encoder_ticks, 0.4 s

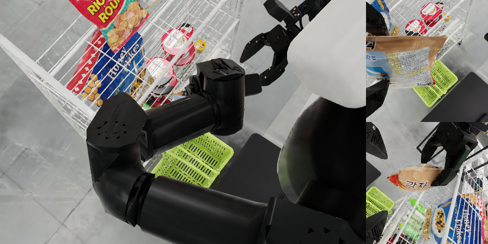R joints 39 -49 -7 -136 -43 42 26, 265 -147 42, 34 70 -62, 68 -64 -36, 90. L joints -85 16 -119 -125 12 66 -33, 331 -18 5, 24 -10 -97, -68 70 -24, 72. Camera 137 309 988, 18 -26 -95, -81 -58 0
2487,1494,1969,497,1560,2524,2342,90,1085,2229,690,623,2182,2798,1671,72

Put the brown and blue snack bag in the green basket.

2487,1493,1970,498,1560,2524,2343,90,1131,2222,686,663,2128,2788,1654,33
